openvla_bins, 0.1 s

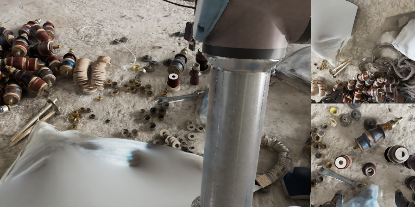R 159 -200 1000, 0 73 68, 79 -41 45, 87. L -490 -20 463, -13 34 93, -95 22 -21, 88. Camera 714, 0 -74 -68

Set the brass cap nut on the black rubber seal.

done
